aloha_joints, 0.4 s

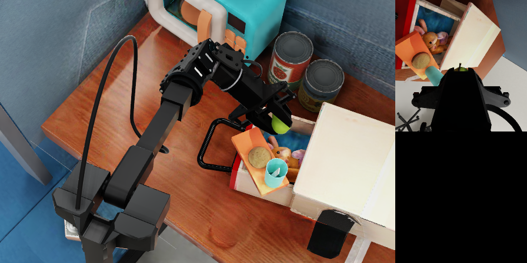R joints 17 15 5 -50 78 -11, 363 -10 203, 21 -73 -66, 61 -43 67, 19. Camera 28 -131 915, 32 26 -91, 63 -77 0
[0.305, 0.270, 0.091, -0.880, 1.357, -0.190, 0.35]

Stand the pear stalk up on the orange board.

[0.336, 0.307, 0.060, -0.871, 1.416, 0.123, 0.22]
